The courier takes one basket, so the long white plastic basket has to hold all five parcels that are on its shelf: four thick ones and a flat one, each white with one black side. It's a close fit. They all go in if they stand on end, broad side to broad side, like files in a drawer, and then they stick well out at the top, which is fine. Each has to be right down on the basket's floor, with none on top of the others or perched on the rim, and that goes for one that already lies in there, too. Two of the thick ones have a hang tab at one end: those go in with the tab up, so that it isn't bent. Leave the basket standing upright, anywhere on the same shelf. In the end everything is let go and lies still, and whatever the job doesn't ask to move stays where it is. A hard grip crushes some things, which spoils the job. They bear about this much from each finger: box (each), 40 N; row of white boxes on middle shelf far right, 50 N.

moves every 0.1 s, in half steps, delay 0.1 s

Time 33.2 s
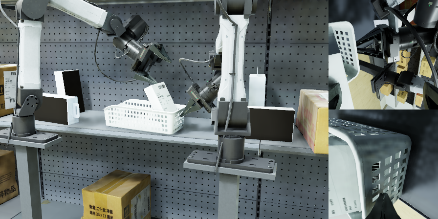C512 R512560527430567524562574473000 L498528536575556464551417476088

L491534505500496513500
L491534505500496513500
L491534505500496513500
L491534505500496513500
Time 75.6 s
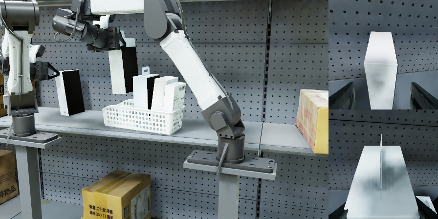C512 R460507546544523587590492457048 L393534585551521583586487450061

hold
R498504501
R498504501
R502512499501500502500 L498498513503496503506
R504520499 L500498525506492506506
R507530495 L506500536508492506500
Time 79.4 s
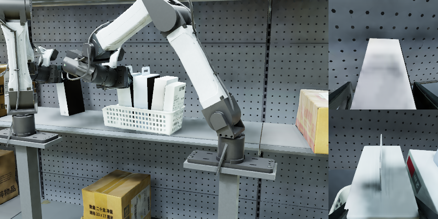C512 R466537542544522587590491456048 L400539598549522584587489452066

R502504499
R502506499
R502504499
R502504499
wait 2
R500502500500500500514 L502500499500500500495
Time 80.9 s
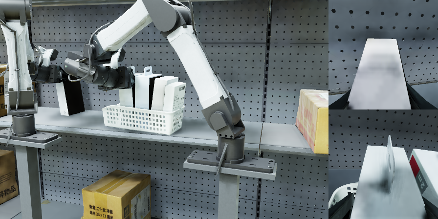C512 R468538542545522586589489456060 L400539598549522584587489452042

R496500501 L499502498500500500490
L500500500500500500490
L502500499500500500495
L502500499500500500490
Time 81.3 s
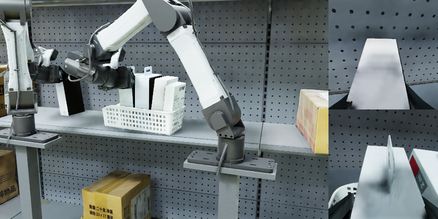C512 R468538542545522586589489456060 L400539598549522584587488452039

L500500500500500500495
L500500500500500500495
L502500499500502500495
L502500499500502500505
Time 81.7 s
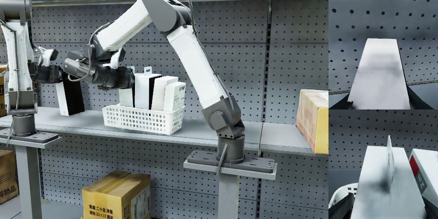C512 R467537542545522586589490456060 L400539598549522585587488453038

hold
hold
R500496494 L501494496495500498500
R501494485497502499500 L502488493489500498500
R500490481 L501464491490494495500
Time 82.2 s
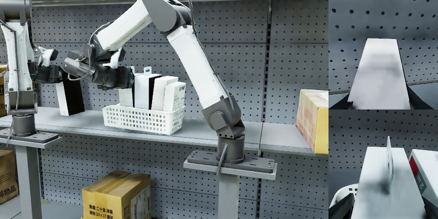C512 R467537543545522586589491456060 L400538598549522584587488453038

R496490476 L498444494491488493500
R496492472495500493500 L512418485497478497500
R498494471495498491500 L525396474504472501500
R499492473495498491500 L549392460510474505500
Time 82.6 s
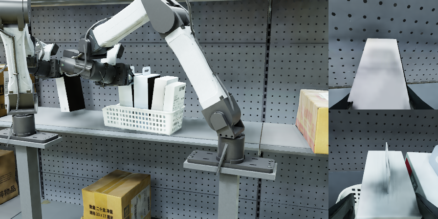C512 R466534541545523586589494455060 L403532594546525585589485457038

R500492475497500491500 L560402452510476505500
R498488475497500492500 L558428453506476504500
R496488476497500492500 L550442455503476503500
R499490473497500491500 L537446462505474502500
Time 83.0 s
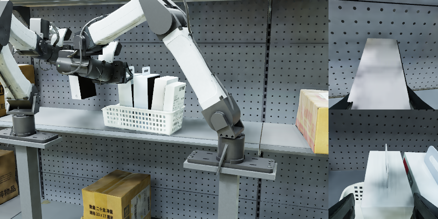C512 R464532538545523586589494455060 L418519583544521587590491457038

R499488473497500491500 L532442465506474500500
R492492477494496496500 L529438467510474499500
R485494480493494498500 L526434466511474496500
R498490471488486502500 L524432464513474494500
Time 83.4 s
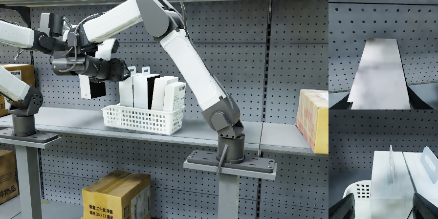C512 R462531536545523586589494455060 L430517574543524587590495457038

R514480461481482507500 L522430465512472492500
R568466445475478509500 L519430464513472489500
R606446440475476513500 L520430461512472487500
R634448441474476511500 L520442455509474489500
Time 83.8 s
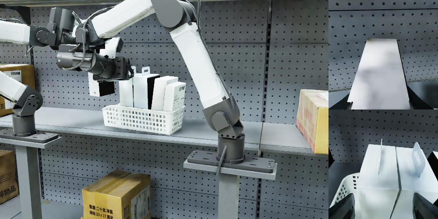C512 R468529529539529587592492462060 L440513564543522588590497457038

R637460448474476509500 L525458449506476492500
R637480457473476507500 L536466445499484496500
R637494457471472502500 L544470444496494499500
R630500453471468502500 L529458469494492496500
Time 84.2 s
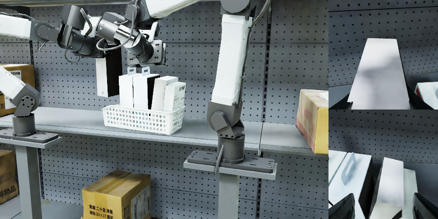C512 R494520520530540587595495470060 L451512552545524586589500454038

R623500451472464504500 L513454489497488492500
R613500452477464506500 L493458505501486489500
R607502454481464507500 L489460510502486489500
R587504457487466505500 L488466508503488490500
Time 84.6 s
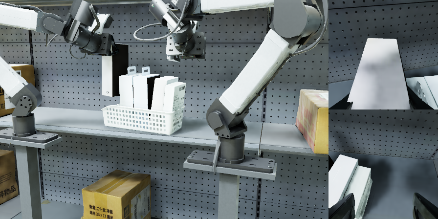C512 R519516513521548585597500476060 L455510548545527585588501453038

R569506461488466502500 L490466508503488490500
R543510466489466499500 L490464508502490489500
R530512471491468499500 L492464507502490489500
R516510473496466499500 L494468506503492490500
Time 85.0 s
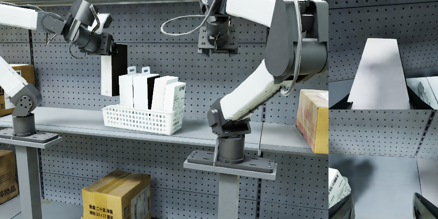C512 R538513507519550584597504475060 L455509548543527586589501455038

R513506476498468501500 L496480506502494493500
R509504478500470500500 L497492503
R506500481502470499500
R507494483504476499500
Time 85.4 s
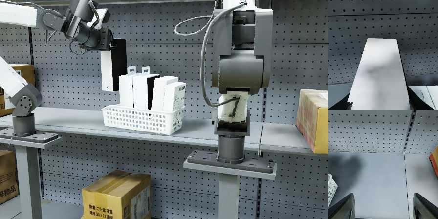C512 R549514502522553582596503473060 L454506549541525588591498458038

R510488486508482497500
R503482490509484497500
R501480496509488497500
R488482502509484497500
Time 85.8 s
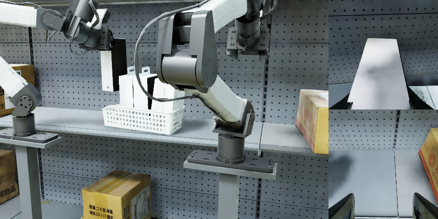C512 R557514498525553581595503468060 L454506549541525588591498458038

R481486507508482497500
R477488508508482499500
R479488507508484499500
R482488508508486499500
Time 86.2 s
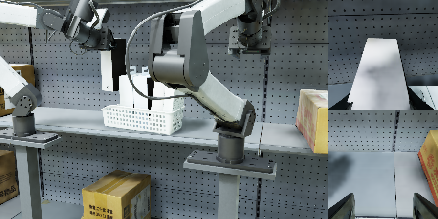C512 R557513498525552582595503470060 L454506549541525588591498458038

R482488508506488498500
R483490506506490498500
R489490504506492498500
R492490503506496498500
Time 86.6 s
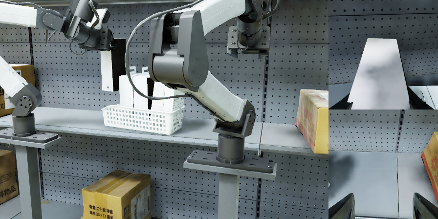C512 R555513498521552583596504473060 L454506549541525588591498458038

R496492501
R500494500
R503496501
R503498501
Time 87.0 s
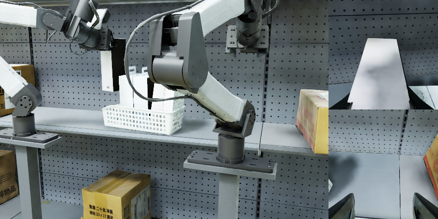C512 R554512498520550584597503475060 L454506549541525588591498458038

hold
hold
hold
hold
